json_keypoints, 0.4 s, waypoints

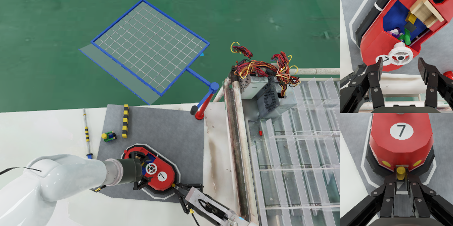R 455 -30 51, 42 67 -61, 85 -53 -1, 13. L 512 71 128, 12 -36 -92, 98 16 7, 57. Camera 447 23 918, 34 -3 -94, 3 -100 4
{"right": {"points": [404.6, -110.8, 123.9, 440.9, -21.0, 51.0, 468.8, -38.6, 50.7]}, "left": {"points": [497.5, 114.2, 238.7, 550.2, 76.8, 130.5, 474.1, 64.4, 125.3]}}

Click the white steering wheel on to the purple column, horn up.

{"right": {"points": [404.7, -110.9, 123.8, 446.4, -24.5, 51.0, 463.3, -35.2, 50.8]}, "left": {"points": [500.4, 109.2, 222.8, 553.8, 72.3, 114.7, 477.0, 59.8, 109.1]}}
